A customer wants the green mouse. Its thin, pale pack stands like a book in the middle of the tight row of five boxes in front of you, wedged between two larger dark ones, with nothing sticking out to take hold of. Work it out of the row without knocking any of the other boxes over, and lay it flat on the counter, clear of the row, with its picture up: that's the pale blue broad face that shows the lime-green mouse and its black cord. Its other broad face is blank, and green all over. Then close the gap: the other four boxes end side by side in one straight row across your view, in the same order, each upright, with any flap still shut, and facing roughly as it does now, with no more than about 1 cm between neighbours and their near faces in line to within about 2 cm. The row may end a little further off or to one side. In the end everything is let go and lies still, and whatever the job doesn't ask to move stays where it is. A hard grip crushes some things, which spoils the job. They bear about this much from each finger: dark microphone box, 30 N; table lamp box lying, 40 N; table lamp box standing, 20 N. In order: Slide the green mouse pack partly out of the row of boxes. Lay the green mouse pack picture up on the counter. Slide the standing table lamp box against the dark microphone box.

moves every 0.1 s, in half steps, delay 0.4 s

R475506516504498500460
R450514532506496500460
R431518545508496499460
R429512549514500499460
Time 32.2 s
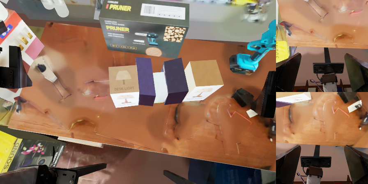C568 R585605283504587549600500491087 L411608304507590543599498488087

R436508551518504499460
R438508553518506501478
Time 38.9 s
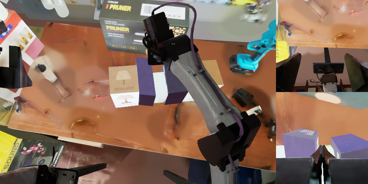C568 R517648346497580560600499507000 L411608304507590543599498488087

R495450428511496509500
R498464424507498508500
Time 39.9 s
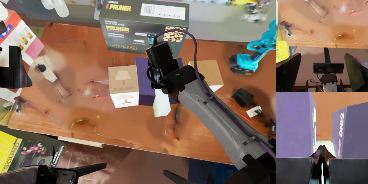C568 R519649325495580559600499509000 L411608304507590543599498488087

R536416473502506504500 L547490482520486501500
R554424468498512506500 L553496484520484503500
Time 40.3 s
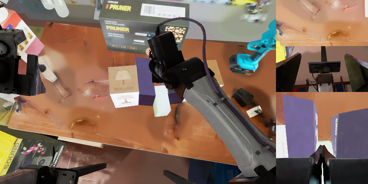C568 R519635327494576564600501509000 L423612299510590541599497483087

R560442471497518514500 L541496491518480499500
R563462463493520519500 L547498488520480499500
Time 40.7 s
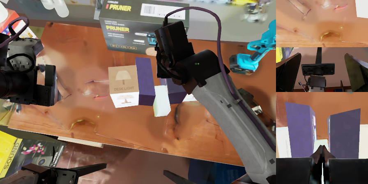C568 R524627327496576565600503502000 L434615294509589545599499483087

R553488462489516519500 L540496493520478499500
R551496460488518521500 L547498490520478499500
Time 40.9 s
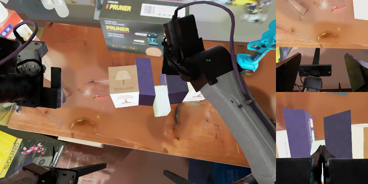C568 R528625327497575566600506497000 L437616293507588548599500486087

R559498458486520525500 L565504481520482499500
R549494460489516519500 L543500491518482499500
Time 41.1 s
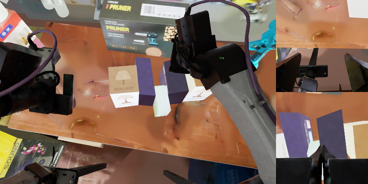C568 R534622328499575566599511490000 L444617290507587549599500485087

R549492460490516521500 L544506497518480499500
R547492458490518523500 L552510496518480499500
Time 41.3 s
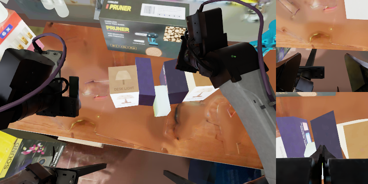C568 R537622327498576565598514486000 L448618289506585552599501488087

R555494458490520525500 L569516489518482501500
R545494461490516521500 L548510496514484501500
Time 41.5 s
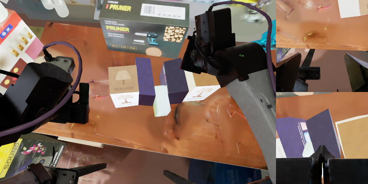C568 R543623327500577564596518478000 L454618286507584555599500487087

R543492459490516521500 L546508501516482499500
R541490459490516525500 L554502500518484497500
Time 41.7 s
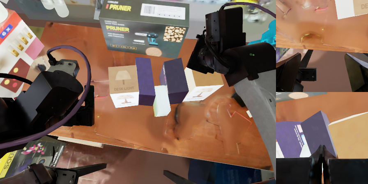C568 R545622327499578563594522474000 L458619285505582557600500490087

R551490458490520527500 L572504493520486497500
R541488461492516523500 L556498500518488497500
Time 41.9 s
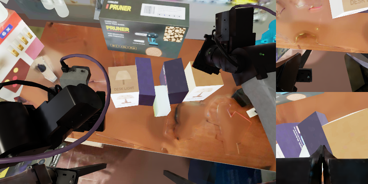C568 R552623327501578562591525467000 L464622282504581558599502490087

R537488459492516523500 L559492506520488495500
R537488457492516525500 L563488507519488493500
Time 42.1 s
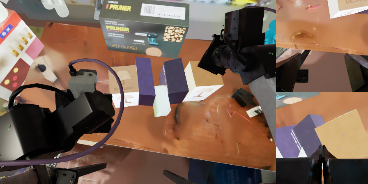C568 R554623326500579561589528463000 L467623281502580559600502493087

R545488459492520527500 L581492504520492495500
R537488459492516523500 L561494506518492495500
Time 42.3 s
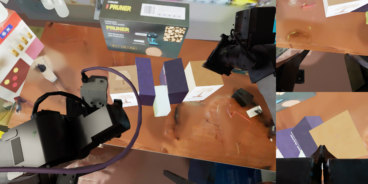C568 R561623326502580560584531456000 L474627279501580560600504493087

R533486459492516523500 L559496508516494497500
R531486462492516525500 L565494509518496495500
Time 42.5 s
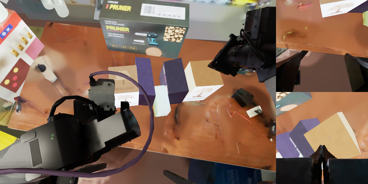C568 R563623326501581559581534453000 L478627279501578562600503494087

R540484465492520529500 L583496510518498495500
R532482468494516523500 L563498509516498497500
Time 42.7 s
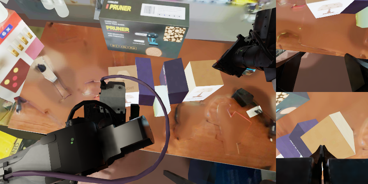C568 R570623326502581558576537446000 L485629278501577564600503494087

R524490472494516525500 L563498511516498497500
R518500475490516527500 L567496515516500497500
